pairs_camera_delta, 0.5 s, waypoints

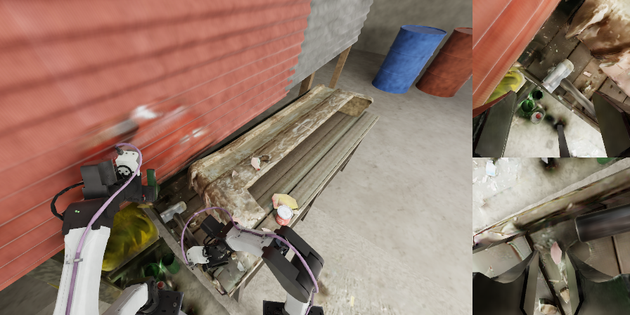R -89 421 773, -46 76 47, -43 -65 63, 31. L -314 100 660, 8 -23 97, 99 8 -6, 87. Camera 869, 1 -70 -71

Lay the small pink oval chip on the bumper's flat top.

R: position x=-1 y=+4 z=+11 rotation rx=+0.8 ry=+1.4 rz=+1.3 grip=-1 | L: position x=+0 y=+0 z=+0 grip=+1
